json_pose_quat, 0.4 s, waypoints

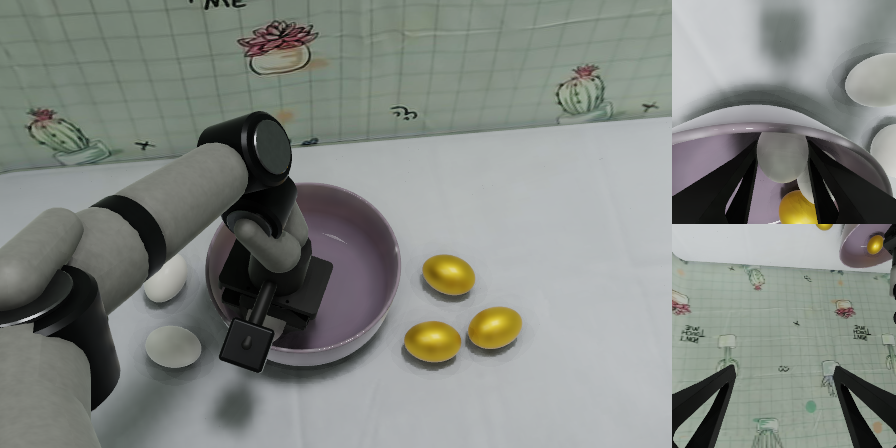R 279 -248 400, 80 3 -60, -1 100 3, 89. L 429 76 35, -3 18 -98, 47 87 15, 43. Camera 23 81 848, 53 -10 -84, -19 -98 0
{"right": {"position": [0.279, -0.248, 0.400], "rotation": [0.447, 0.000, 0.894, 0.016], "gripper": 0.089}, "left": {"position": [0.429, 0.076, 0.035], "rotation": [0.039, -0.237, -0.967, -0.086], "gripper": 0.043}}

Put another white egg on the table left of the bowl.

{"left": {"position": [0.430, 0.072, 0.092], "rotation": [0.043, -0.233, -0.968, -0.082], "gripper": 0.000}}
